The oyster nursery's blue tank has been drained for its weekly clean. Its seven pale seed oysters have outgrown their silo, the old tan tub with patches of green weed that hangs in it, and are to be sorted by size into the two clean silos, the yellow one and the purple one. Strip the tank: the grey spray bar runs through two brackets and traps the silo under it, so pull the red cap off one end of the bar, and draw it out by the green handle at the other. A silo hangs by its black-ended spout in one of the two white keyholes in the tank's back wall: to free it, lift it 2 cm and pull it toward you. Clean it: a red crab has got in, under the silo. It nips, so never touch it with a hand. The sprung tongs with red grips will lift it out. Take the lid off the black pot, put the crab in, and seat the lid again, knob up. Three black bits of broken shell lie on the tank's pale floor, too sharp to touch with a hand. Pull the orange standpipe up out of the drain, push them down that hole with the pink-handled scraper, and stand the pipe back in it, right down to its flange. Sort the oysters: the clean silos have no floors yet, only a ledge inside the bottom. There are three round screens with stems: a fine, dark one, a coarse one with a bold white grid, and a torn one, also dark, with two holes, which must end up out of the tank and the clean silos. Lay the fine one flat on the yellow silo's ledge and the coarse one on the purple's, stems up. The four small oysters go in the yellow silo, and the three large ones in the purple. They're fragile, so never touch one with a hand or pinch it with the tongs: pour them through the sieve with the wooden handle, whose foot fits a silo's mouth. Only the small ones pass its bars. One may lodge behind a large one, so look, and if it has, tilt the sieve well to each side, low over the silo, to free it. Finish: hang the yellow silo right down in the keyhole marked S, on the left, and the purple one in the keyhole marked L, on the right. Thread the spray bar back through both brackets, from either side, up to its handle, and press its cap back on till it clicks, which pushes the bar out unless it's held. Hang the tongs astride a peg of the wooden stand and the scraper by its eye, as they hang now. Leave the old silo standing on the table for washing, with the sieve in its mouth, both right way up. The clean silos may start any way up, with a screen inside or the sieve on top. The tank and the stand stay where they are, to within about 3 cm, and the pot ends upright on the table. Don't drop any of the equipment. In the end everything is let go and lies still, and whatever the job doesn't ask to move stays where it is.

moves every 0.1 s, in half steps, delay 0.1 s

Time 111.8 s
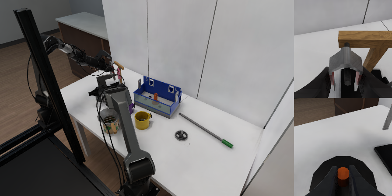C538 R430673492463539584591500540016 L447657528565558549560500420038

R502520499 L508514501
R502510499 L506514501
L506508501
L504502499
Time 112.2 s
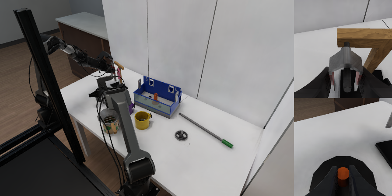C538 R430675491463541584591500540016 L447660529565559549561499420038

L504500499
L503500497
L503498497
L503498497
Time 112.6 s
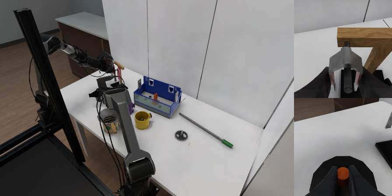C538 R430675491463541584592500540016 L448660529564559549561500420038

L503500497
L503498497
L503500497
L503498497
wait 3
R500502500500502500529 L502500499502500499517
